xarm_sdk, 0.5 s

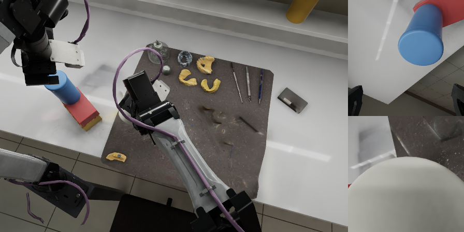R 307 186 121, 24 52 -82, -4 -84 -55, 65. L 254 414 259, 0 42 -91, -77 -58 -27, 89. Camera 112 -42 761, 32 17 -93, 46 -89 0
right.set_servo_cartesian([307.4, 186.3, 120.7, -146.2, -10.3, -9.6])
right.set_gripper_position(615)
left.set_servo_cartesian([254.1, 414.2, 258.6, -163.4, 18.5, -47.3])
left.set_gripper_position(843)

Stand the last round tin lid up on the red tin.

right.set_servo_cartesian([286.9, 255.2, 178.3, -140.0, -34.7, 5.0])
right.set_gripper_position(484)
left.set_servo_cartesian([271.5, 435.2, 284.7, -163.8, -4.0, -31.2])
left.set_gripper_position(850)
